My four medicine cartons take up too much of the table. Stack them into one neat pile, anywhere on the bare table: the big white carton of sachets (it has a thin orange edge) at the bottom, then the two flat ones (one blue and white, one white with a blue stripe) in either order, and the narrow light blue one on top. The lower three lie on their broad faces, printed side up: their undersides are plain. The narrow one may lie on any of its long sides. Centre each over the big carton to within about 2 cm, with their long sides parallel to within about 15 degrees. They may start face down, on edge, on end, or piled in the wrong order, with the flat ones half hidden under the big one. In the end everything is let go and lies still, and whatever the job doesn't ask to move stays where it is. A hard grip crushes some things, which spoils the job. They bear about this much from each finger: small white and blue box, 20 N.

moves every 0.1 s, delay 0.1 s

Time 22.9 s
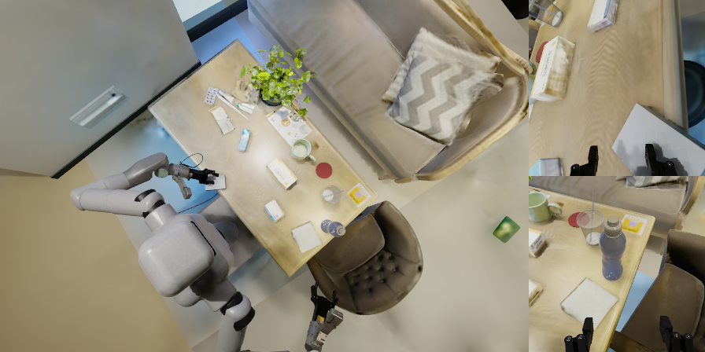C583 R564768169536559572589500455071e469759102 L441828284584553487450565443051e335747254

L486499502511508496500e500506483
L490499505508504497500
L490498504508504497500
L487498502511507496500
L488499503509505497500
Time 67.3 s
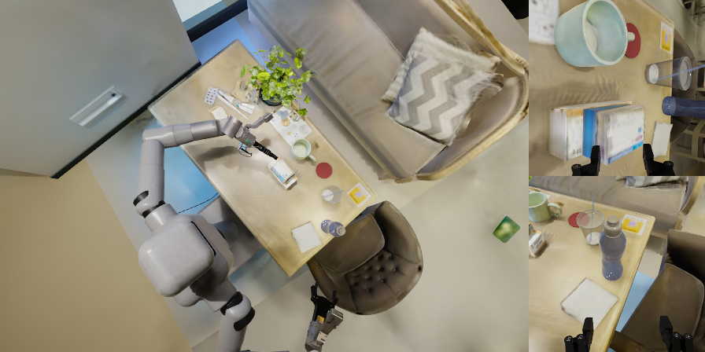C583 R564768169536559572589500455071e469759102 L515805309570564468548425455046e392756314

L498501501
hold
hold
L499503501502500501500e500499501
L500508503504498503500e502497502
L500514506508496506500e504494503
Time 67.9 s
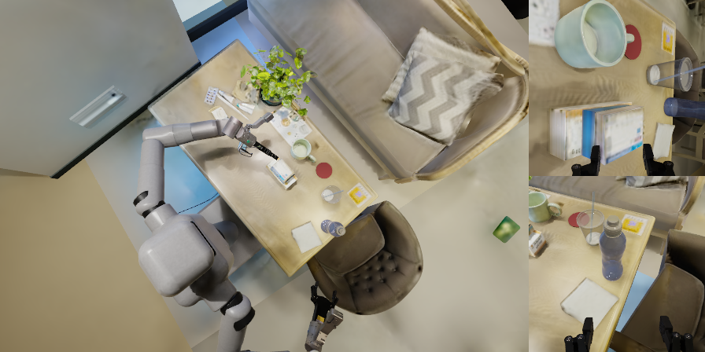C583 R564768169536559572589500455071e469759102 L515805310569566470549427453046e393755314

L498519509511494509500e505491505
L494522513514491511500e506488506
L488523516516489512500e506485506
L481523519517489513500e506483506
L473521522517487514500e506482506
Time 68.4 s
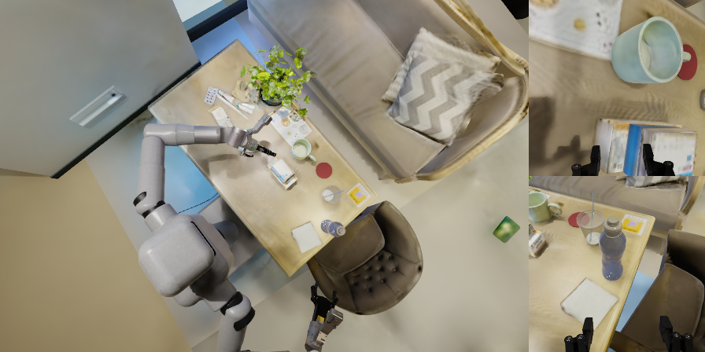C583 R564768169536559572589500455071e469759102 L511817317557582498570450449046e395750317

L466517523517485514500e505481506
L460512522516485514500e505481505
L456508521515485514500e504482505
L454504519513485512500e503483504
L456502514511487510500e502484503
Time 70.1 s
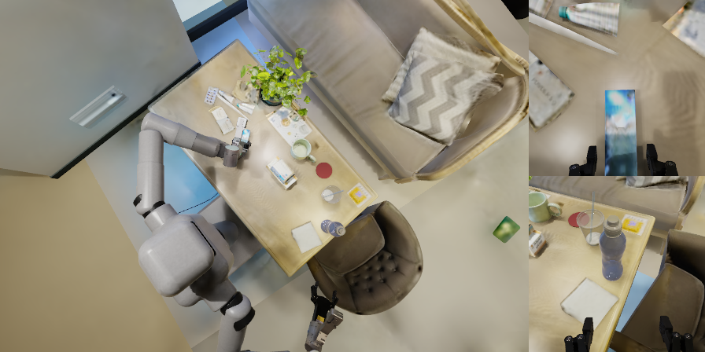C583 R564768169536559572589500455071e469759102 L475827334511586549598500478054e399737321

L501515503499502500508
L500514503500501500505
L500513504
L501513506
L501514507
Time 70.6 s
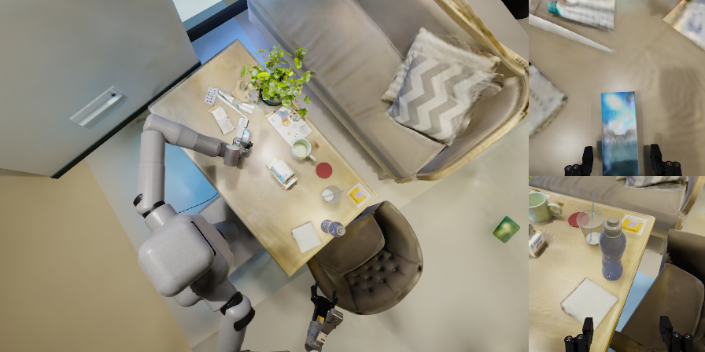C583 R564768169536559572589500455071e469759102 L476833336513586549597499476062e400739320

L500513506
L500511505
L500510504
L500507502500500501494e499509498
L499504500500500501494e498507498
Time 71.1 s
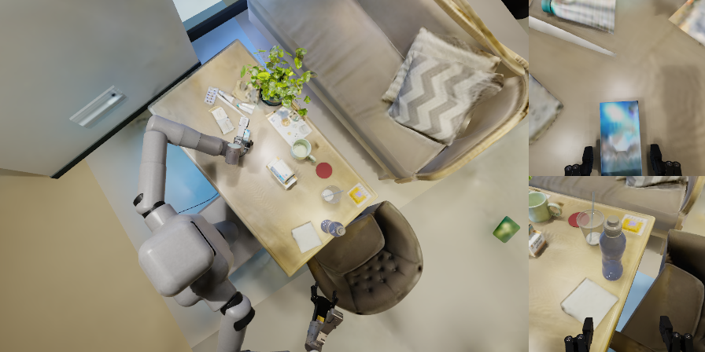C583 R564768169536559572589500455071e469759102 L476838339512586549597500475060e401741320

L499502499499499500489
L500501500500500500489
L500500501500500500489
L499501501500500500489
L500501500500500500489
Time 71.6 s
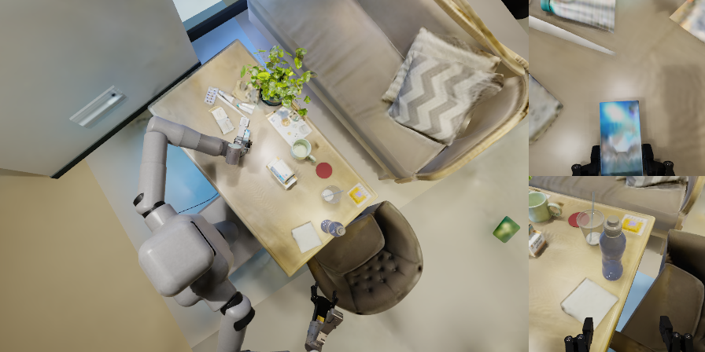C583 R564768169536559572589500455071e469759102 L476838338512587549597500476042e401742320

L500500500500500500489
L500500500500500500489
L500500500500500500489
L500500500500500500489
L500500500500500500494
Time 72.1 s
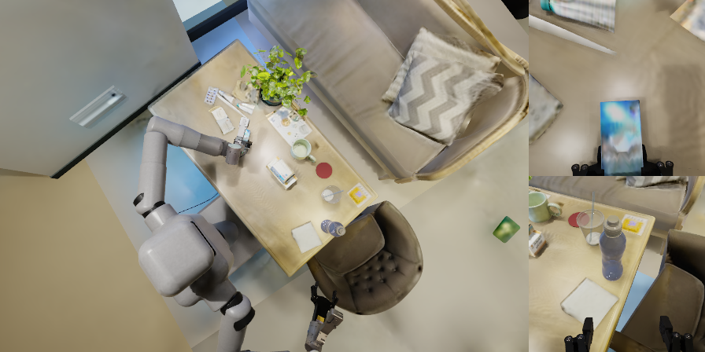C583 R564768169536559572589500455071e469759102 L476838338512587549597500476033e401742320

L500500500500500500494
L500489500500500500494
L500478500500500500504
L509475495500508499500
L516479489500516499500
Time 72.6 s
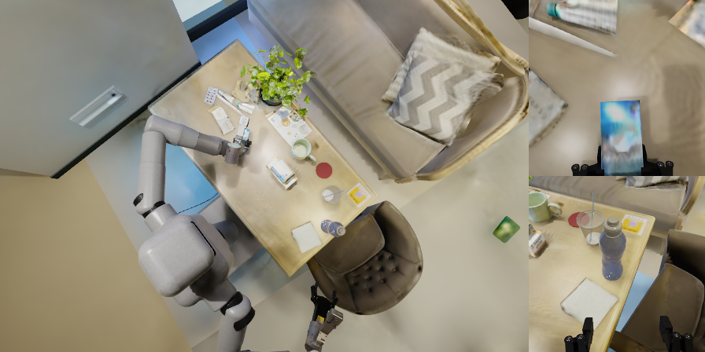C583 R564768169536559572589500455071e469759102 L477834338513587548596501474033e400740320

L517482486500519499500
L516483486500520500500
L515483487500519500500
L516483487500519499500
L516483487500519500500
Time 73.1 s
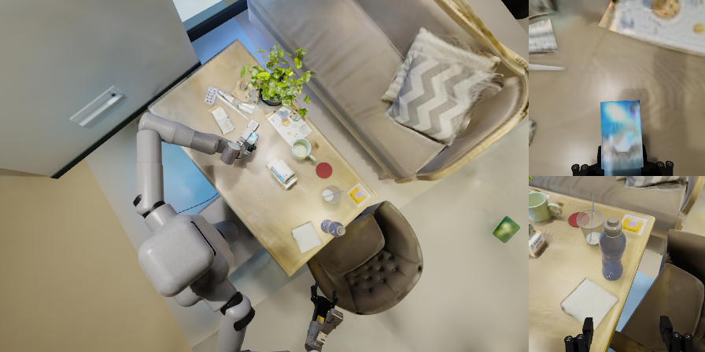C583 R564768169536559572589500455071e469759102 L485825331529587540581500442033e396735320

L515483487501519500500
L516482487501519499500
L515483486500519500500
L516482487500519500500
L516482487500519499500
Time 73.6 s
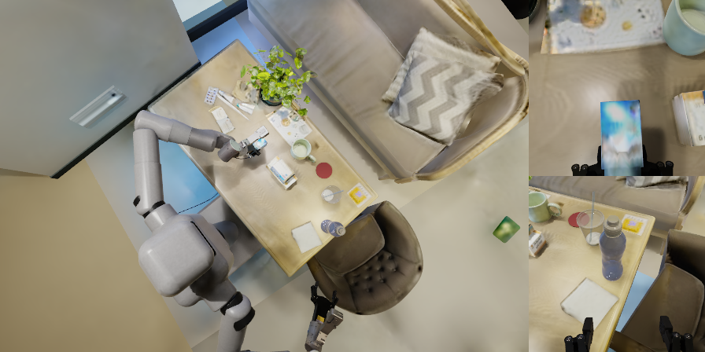C583 R564768169536559572589500455071e469759102 L495816322542587526552500415033e395731321

L516482488500518499500
L516482489501518500500
L518481488501519499500
L518481487500519499500
L515488489500517500500
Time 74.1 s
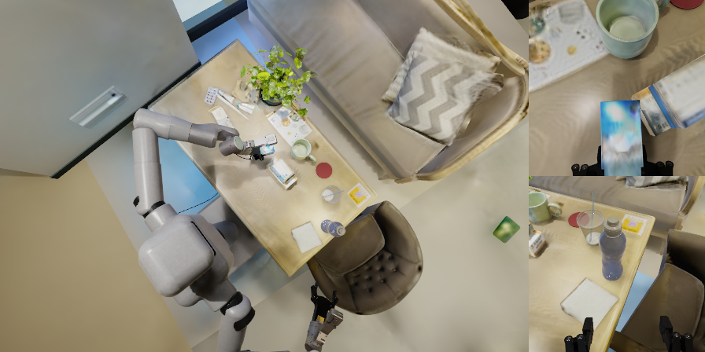C583 R564768169536559572589500455071e469759102 L502809316548587511523500403033e396727321

L513494491501515500500
L509498493500512500500
L509499493500512500500
L510499492500514500500
L509499492500512500500
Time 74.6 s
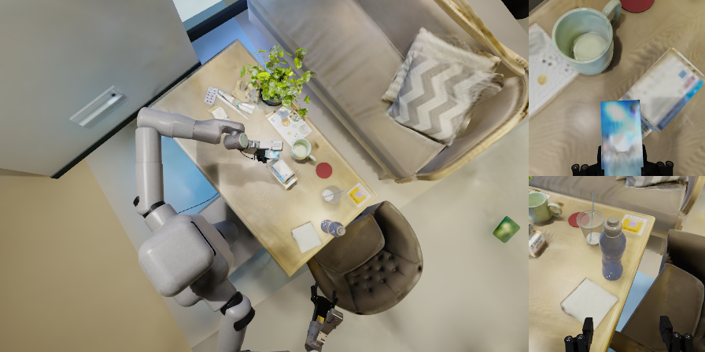C583 R564768169536559572589500455071e469759102 L508806311550587498496500400033e401725321

L509499494501512500500
L510499492501514500500
L509499493500512500500
L509499493500512500500
L510499492500514500500
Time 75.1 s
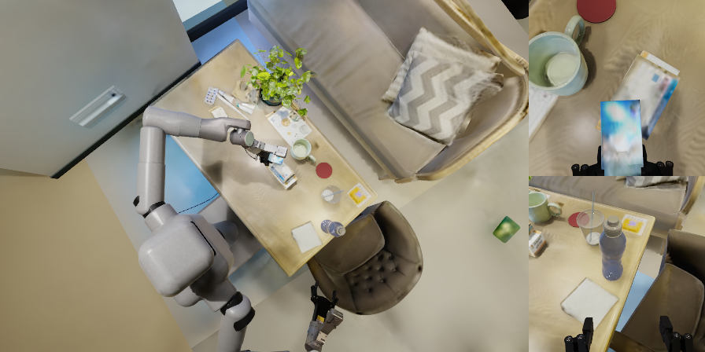C583 R564768169536559572589500455071e469759102 L513806307548587486472500404033e407723321

L510498493500512500500
L509499494501511500500
L509499493501511500500
L509499493500511500500
L506499496500508500500
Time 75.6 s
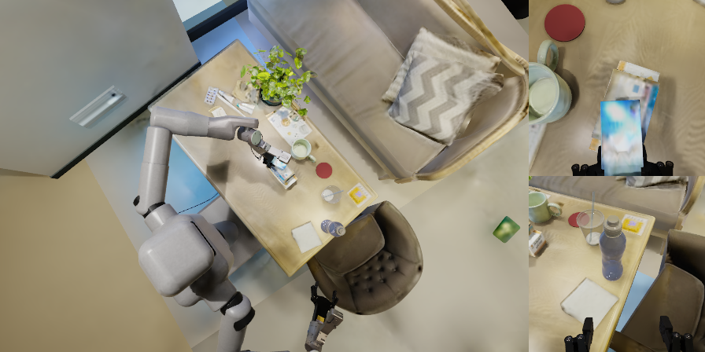C583 R564768169536559572589500455071e469759102 L517806303544586475452500413033e415720320

L508494494501511500500
L511488490501517500500
L514484489501519500500
L514485491501519500500
L510492495501510500500
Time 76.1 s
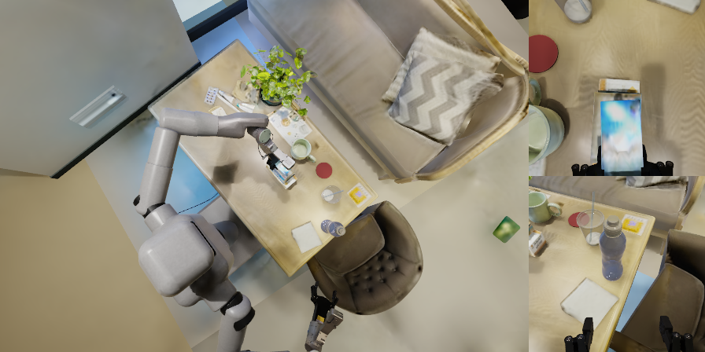C583 R564768169536559572589500455071e469759102 L522801298535587464429499429033e424717318

L505498500
L500500501
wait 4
L502505498
L504510495
L504514493
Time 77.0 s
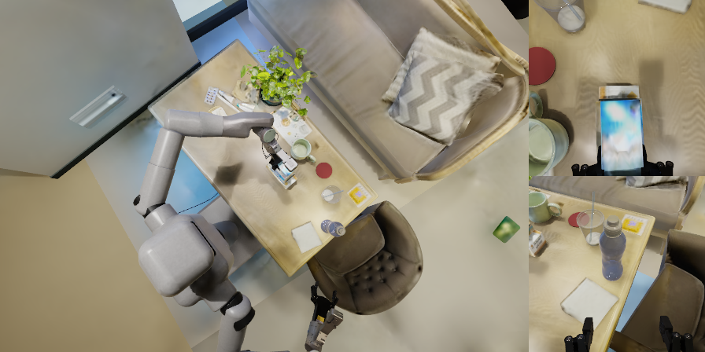C583 R564768169536559572589500455071e469759102 L525801297534587464426500433033e429717317

L504514493
L504514493
L505514493
L504514493
L502513496
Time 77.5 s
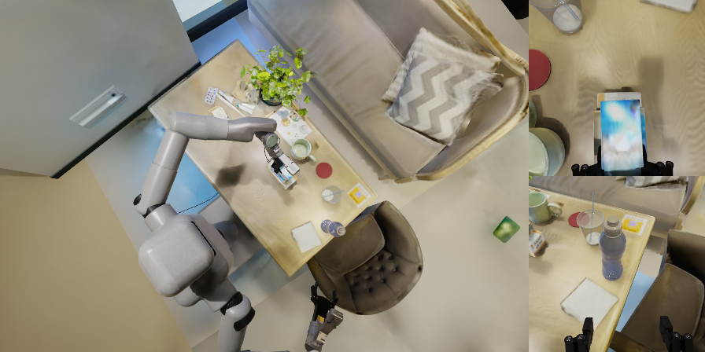C583 R564768169536559572589500455071e469759102 L527807294533587464426500433033e432720316

L500512498
L500510500
L499508500
L499505500500501500527
L499502499500501500527
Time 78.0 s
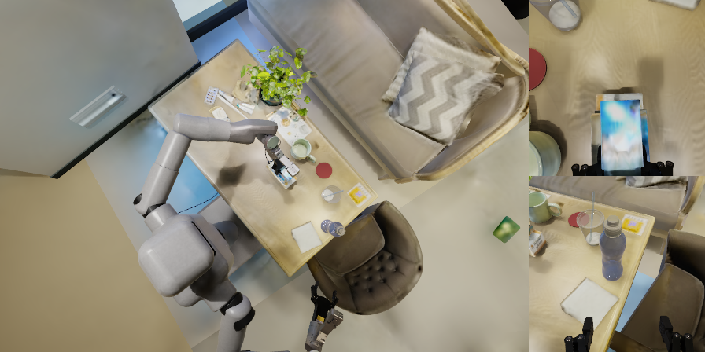C583 R564768169536559572589500455071e469759102 L528811293533587463426500433041e433722315

L500501499500500500519
hold
hold
L499501498
L499501499
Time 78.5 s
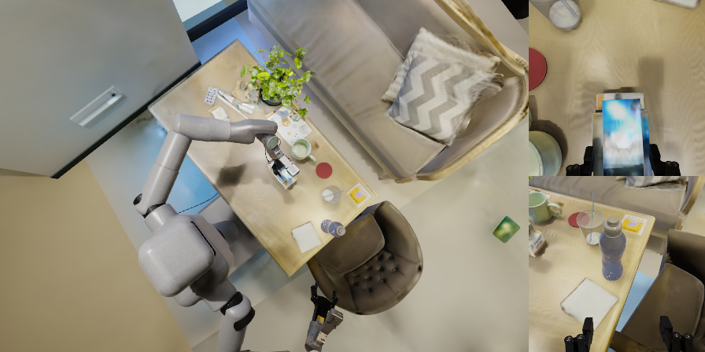C583 R564768169536559572589500455071e469759102 L528811293533587463426500433059e433721315

L498480502
L497460504
L500463505
L501479503
L490482513
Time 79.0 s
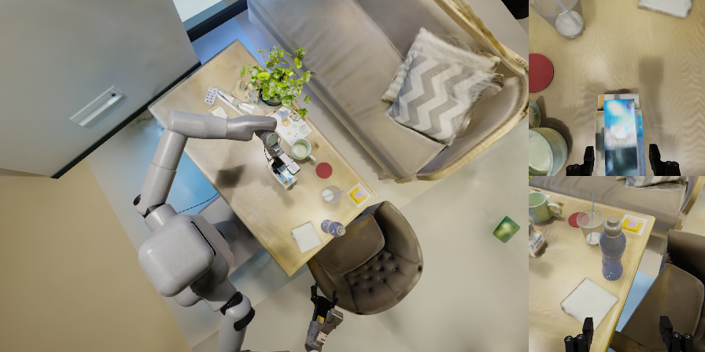C583 R564768169536559572589500455071e469759102 L527801294533587463426500433059e430716316

L481474524
L478470532
L477471531
L487482520
L497493508
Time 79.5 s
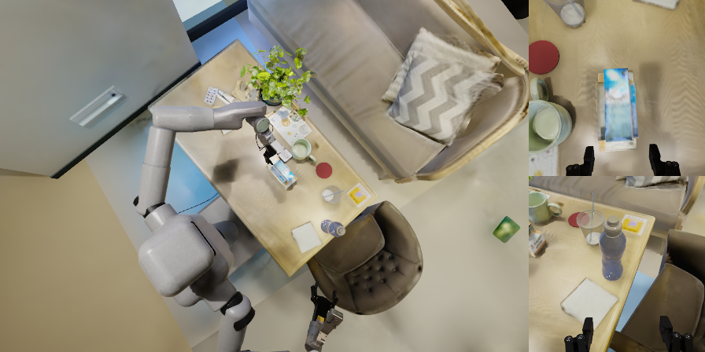C583 R564768169536559572589500455071e469759102 L517789304533587463425500433059e421710318

hold
hold
hold
hold
hold
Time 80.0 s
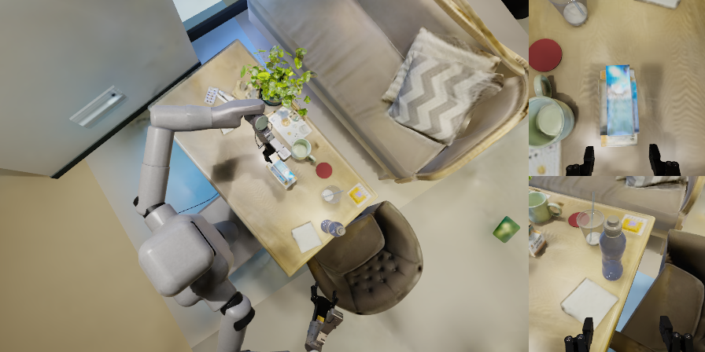C583 R564768169536559572589500455071e469759102 L517788305533587463426500433059e420710318

hold
hold
hold
hold
hold
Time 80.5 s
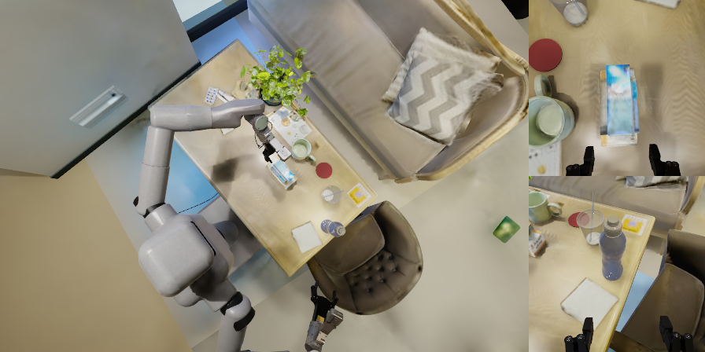C583 R564768169536559572589500455071e469759102 L517788305533587463426500433059e420710318

hold
hold
hold
hold
hold
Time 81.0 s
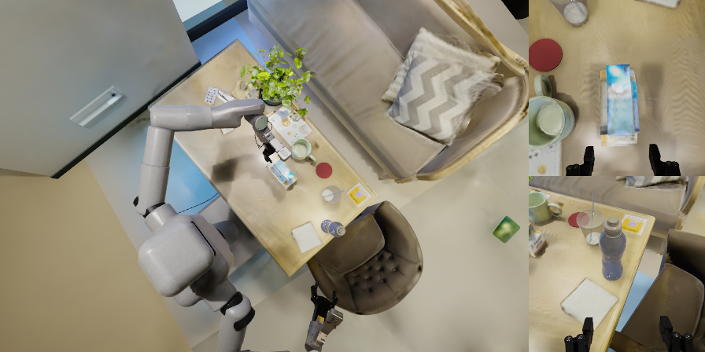C583 R564768169536559572589500455071e469759102 L517788305533587463426500433059e420710318

done
